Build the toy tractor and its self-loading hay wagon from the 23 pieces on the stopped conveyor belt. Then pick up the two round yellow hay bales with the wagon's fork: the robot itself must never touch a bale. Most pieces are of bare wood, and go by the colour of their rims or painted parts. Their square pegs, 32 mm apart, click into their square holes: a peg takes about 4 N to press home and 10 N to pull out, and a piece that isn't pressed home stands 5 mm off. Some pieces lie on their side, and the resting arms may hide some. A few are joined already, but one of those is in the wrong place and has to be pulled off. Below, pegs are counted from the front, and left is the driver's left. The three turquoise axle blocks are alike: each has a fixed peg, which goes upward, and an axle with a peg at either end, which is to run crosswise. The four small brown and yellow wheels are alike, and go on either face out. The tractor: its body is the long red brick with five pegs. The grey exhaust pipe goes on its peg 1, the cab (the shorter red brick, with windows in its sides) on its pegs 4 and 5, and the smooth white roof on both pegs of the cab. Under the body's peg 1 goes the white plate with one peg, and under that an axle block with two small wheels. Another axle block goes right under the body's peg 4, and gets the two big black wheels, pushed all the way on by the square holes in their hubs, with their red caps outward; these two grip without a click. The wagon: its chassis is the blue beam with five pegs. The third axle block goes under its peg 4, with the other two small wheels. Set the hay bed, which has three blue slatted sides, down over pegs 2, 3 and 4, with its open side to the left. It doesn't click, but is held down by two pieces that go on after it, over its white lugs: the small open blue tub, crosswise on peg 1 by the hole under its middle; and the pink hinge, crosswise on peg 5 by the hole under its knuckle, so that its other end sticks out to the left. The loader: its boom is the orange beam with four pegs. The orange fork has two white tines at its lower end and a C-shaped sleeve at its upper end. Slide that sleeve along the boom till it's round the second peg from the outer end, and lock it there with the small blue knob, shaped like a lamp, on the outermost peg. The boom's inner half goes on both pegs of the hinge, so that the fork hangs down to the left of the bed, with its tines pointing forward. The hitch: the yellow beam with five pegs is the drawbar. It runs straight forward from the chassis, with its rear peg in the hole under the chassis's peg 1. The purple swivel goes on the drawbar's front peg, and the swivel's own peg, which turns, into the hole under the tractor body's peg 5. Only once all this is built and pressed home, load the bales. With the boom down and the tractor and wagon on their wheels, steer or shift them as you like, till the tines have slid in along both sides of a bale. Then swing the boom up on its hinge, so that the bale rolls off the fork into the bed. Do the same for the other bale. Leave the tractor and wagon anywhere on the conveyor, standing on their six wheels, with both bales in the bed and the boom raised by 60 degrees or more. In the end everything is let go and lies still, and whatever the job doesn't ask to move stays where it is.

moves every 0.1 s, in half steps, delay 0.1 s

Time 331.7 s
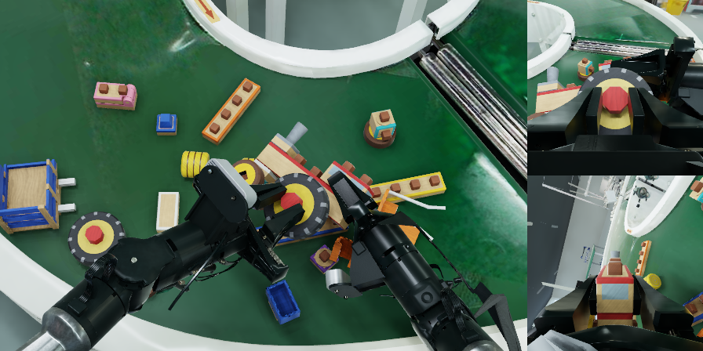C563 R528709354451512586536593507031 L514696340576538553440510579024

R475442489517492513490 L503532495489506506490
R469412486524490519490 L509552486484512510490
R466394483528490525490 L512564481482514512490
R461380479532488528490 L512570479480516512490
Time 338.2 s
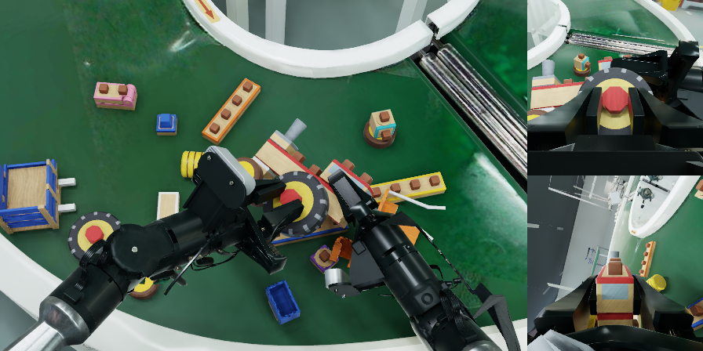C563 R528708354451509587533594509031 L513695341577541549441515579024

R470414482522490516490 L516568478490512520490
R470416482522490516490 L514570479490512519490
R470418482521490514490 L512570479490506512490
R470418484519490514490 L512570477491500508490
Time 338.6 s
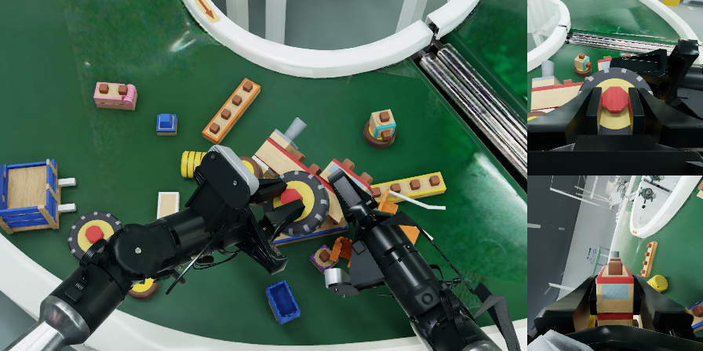C563 R528707354451508587532594510031 L514695341576542549441512580024

R470418484519490514490 L509570482491506504490
R470418482519490514490 L507568484490514502490
R470420482519490514490 L509568486483512506490
R470422482519490514490 L511570485473506510490
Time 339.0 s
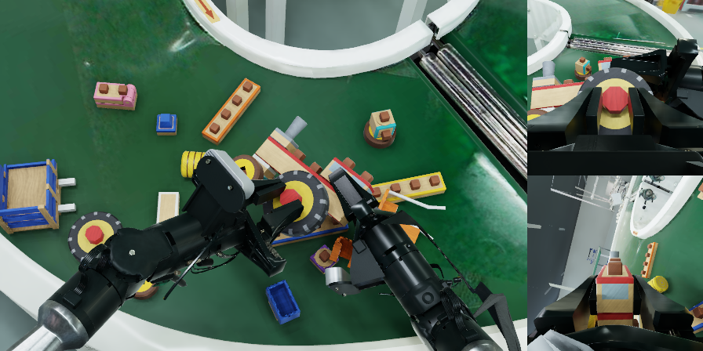C563 R528707354451508587532594510031 L513694341578538550442513580024

R469422480519490514490 L513572483475510517490
R469424480519490514490 L515572483481516524490
R470424482519490514490 L516574476486512523490
R470424482519490514490 L517576474488502521490
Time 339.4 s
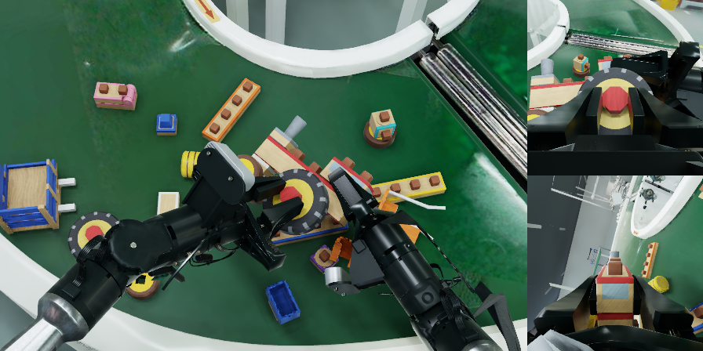C563 R528707354451507587532594510031 L513694341577542548442515580024

R470424482519490514490 L514574477489504515490
R470424482519490514490 L510574480489508508490
R470424482519490514490 L510574478489512508490
R469424480519490514490 L510574480488510511490
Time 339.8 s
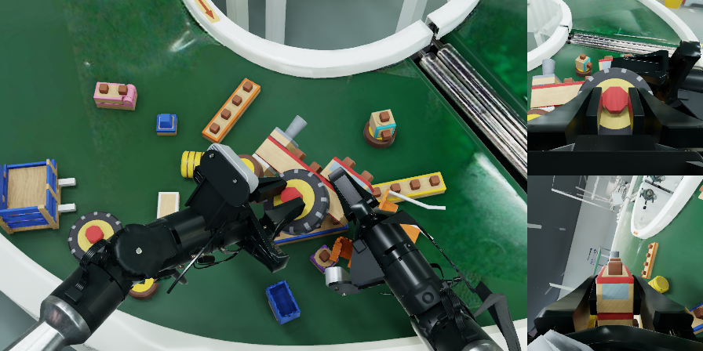C563 R528707355451507587532594510031 L514694341576541550441514579024

R467424480519490514490 L510572480486510511490
R467424480519490514490 L510572480486508513490
R467424480519490514490 L510572480486508513490
R467424480519490514490 L510574480484508511490
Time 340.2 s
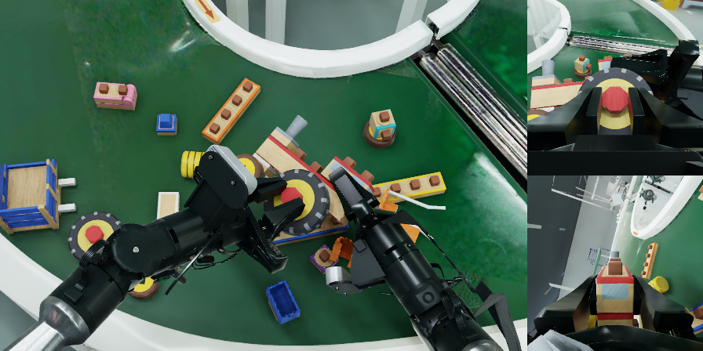C563 R528707355451507587532594510031 L514694341577540550441513580024

R467424480519490514490 L510572480484508511490
R467424480519490514490 L510572480486508513490
R465412477522488516490 L513580473489510517490
R462402475524488519490 L514586469492512520490
R462402473524488519490 L516586468492512520490
R462404475524488519490 L513584473488506513490
R462404475524488518490 L510584478483502506490
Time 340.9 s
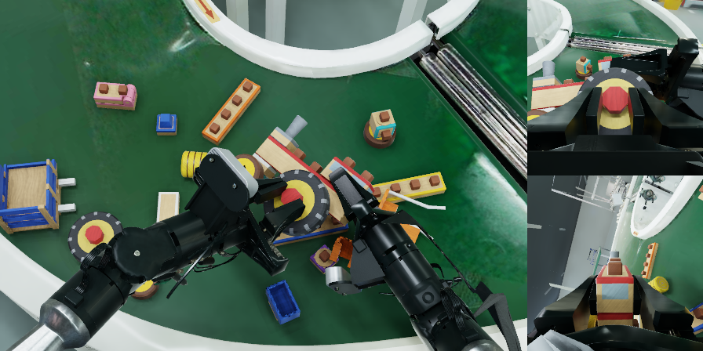C563 R528707355451507587532594510031 L514694341576540551441511580024

R462404475524488518490 L508584480479510506490
R462404475522488520490 L509582482476520511490
R462404475522488520490 L514582477473516520490
R465404477522488520490 L519578474470508525490
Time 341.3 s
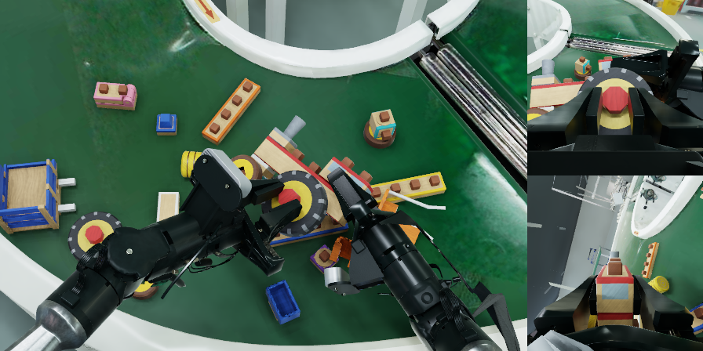C563 R527707354450507587533594511031 L513694341578539550441515580024

R467404476522488520490 L521580471479508527490
R467404476522488520490 L520580469489514525490
R469406478524490518490 L520582467493510518490
R469406478524490518490 L519584465494502511490
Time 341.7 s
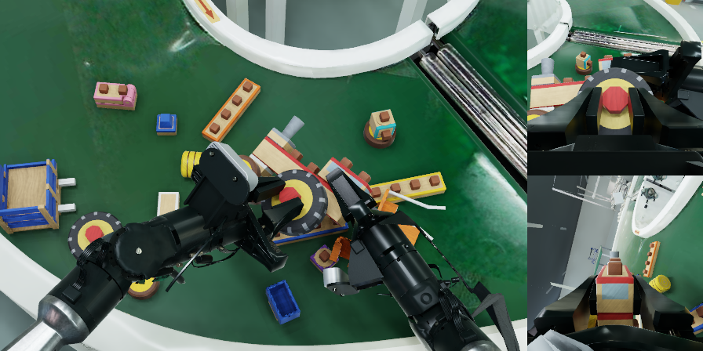C563 R527706354450507586532594511031 L513694341575543550440513579024

R467406478524488518490 L517586472488506509490
R471412479520490518490 L512578477484512510490
R471416479522490516490 L512580477480516512490
R471418479521490514490 L513582475480514512490
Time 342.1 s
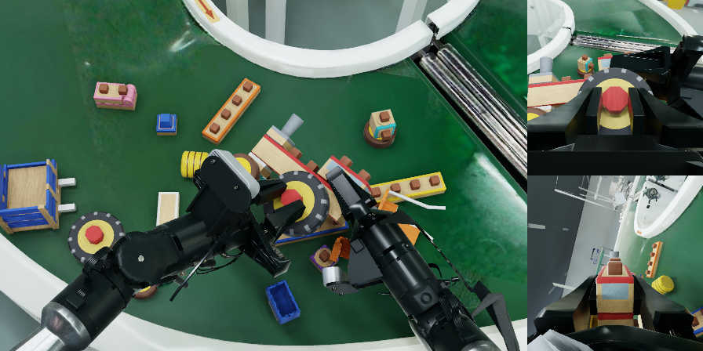C563 R527705354450506586530595511031 L514695341575541552440511579024

R473418479521490514490 L513580475480512512490
R474418481521490514490 L513578475482512512490
R474420481521490514490 L513580475480510512490
R474420481521490514490 L514580477480510512490
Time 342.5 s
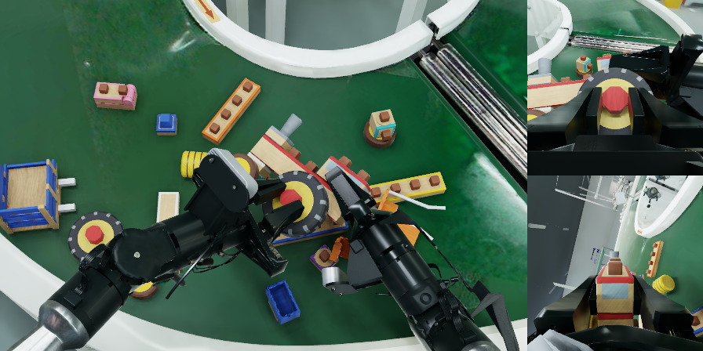C563 R526705354450505586530595512031 L513694340576541551441511580024

R474420481521490514490 L514580477480510512490
R474420481521490514490 L513580475480510512490
R473414479522490516490 L515582474484512511490
R471410477524490516490 L515584472486514513490
R471412477524490516490 L514586470481510516490
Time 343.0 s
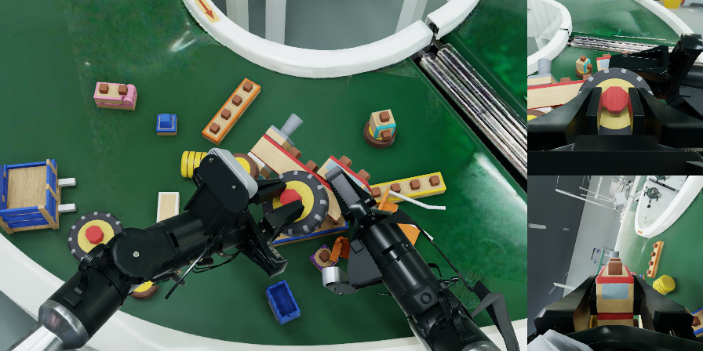C563 R526705354450505586530595512031 L514694340576540551441511580024

R471414477524490516490 L516588470473504520490
R478442484514492509490 L512572479478502513490
R488464490509494504490 L509556486483504506490
R493480493506496501490 L508550490488508502490
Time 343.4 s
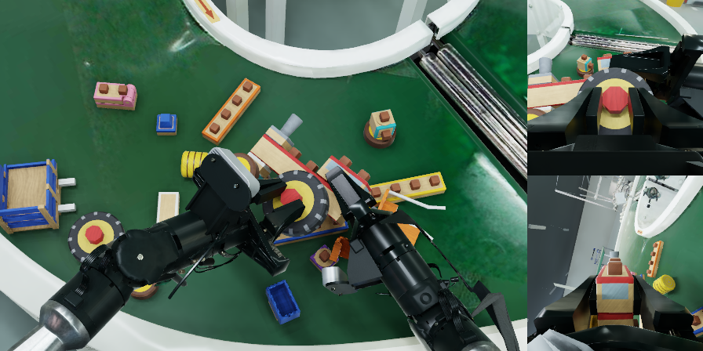C563 R526705354450505586529595511031 L514694341575542551440511579024

R493488495506498499490 L507548493488506502490
R498500498502498498490 L505544495491504504490
R500510498499500494490 L505540497491502504490
R502516500497500495490 L504536499491502504490
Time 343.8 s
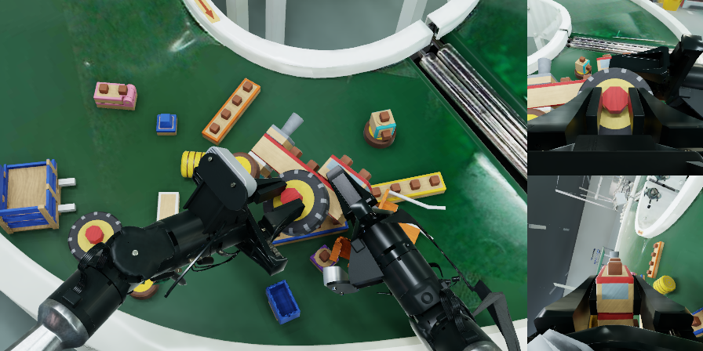C563 R527704354450505586530595512031 L514694341577540550441512580024

R504522501496500493490 L504532499493500504490
R504526501494502491490 L502530502493500504490
R507532503494502491490 L502526502495500503490
R509538502492502489490 L502524502494500501490
R511542502489502488490 L501520504
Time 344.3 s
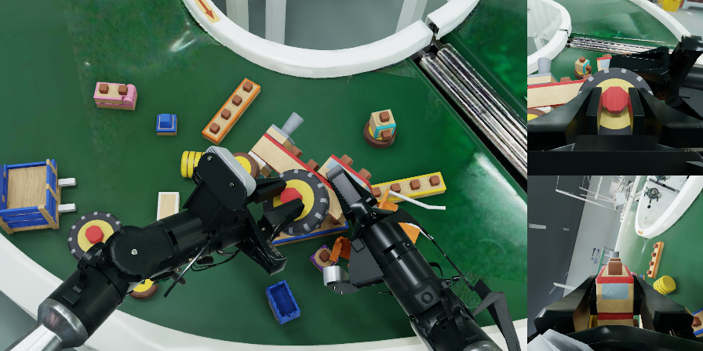C563 R527704354450505586530595512031 L514694341577540550441513580024

R511546504489502488490 L501520504
R511546502489502488490 L501520504
R513544503491504488490 L503520504
R513544503489504488490 L503520504
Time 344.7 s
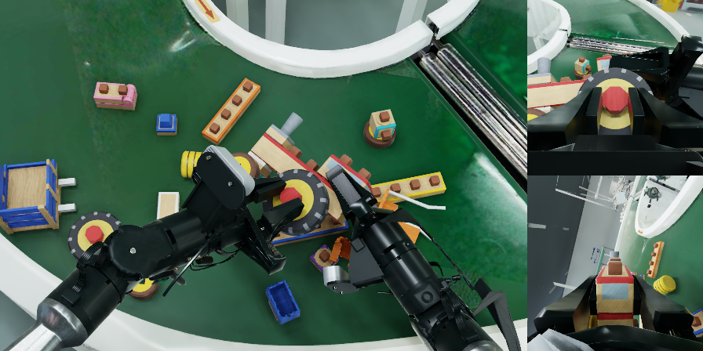C563 R527704354449505586530595512031 L513694341577540550441514580024

R513544503491504488490 L503520504
R513544503492504489490 L503520504
R513544501492504489490 L503520504
R511542502492504489490 L503518504
R511538502490502492490 L503518504
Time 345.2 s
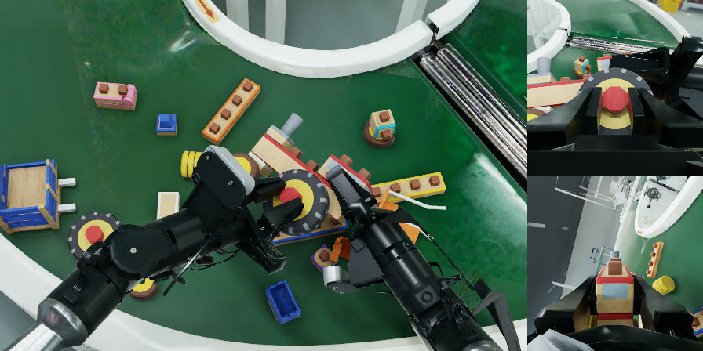C563 R527705354450506586531594512031 L513694341577540550441515579024

R509532502491502494490 L500514502
R509524502493502495490 L500506500
R508518500
R506514501
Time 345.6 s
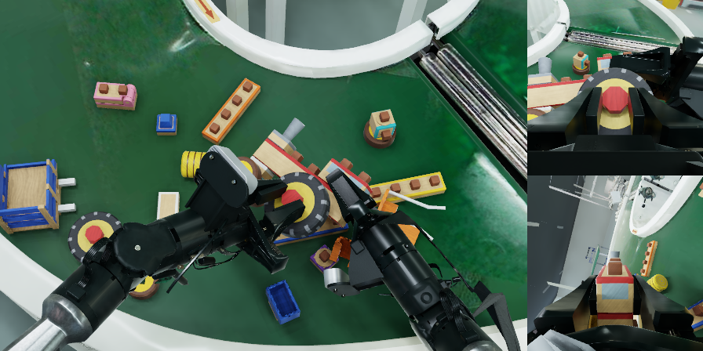C563 R527707354450509586533594509031 L514696341577542549441516579024

R504514501
R502512502
R502510502
R502508502
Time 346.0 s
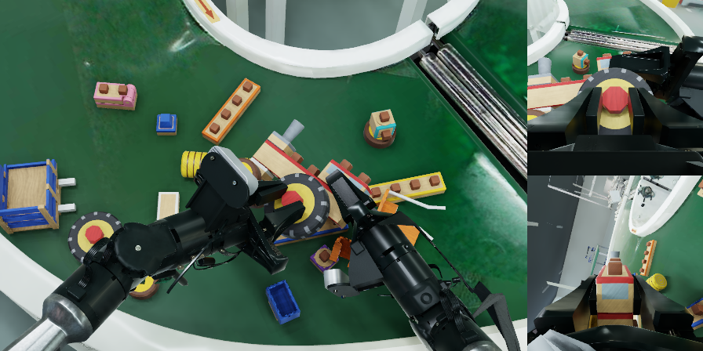C563 R527708354450510586534594509031 L514697341577542548441516579024

R502508502
R504506501 L500496500
R504506501 L500496500
R502506502 L500496500
R502504502 L500496500
R504504501 L498496500
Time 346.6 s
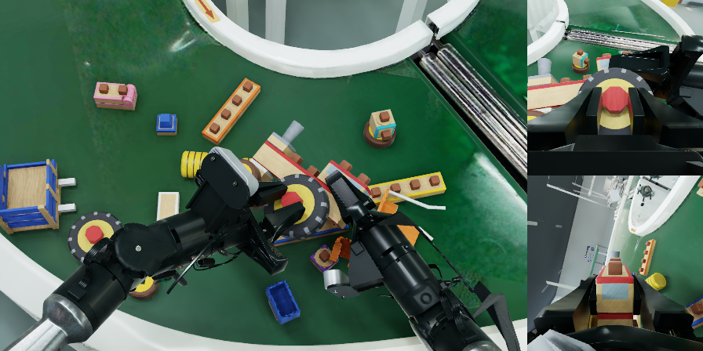C563 R527708354450510586534594509031 L514697341577542548441515580024

R502504502 L498496502
R502504502 L498496502
R502504502 L500496500
R502502502 L500496500
L498496502
L498496502502498498514
L500496500502498498509
L500496500502498498506
L498496502
L498496502
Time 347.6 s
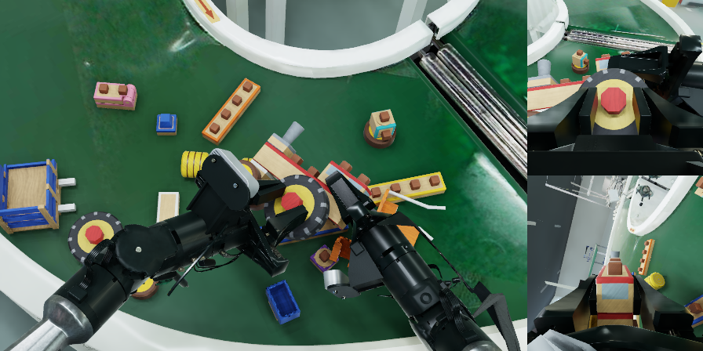C563 R527708354450511586534594508031 L514697341577542549441515580033

hold
L480490490
L459480480500498500500
R506500501499504504490 L444498487491496506500
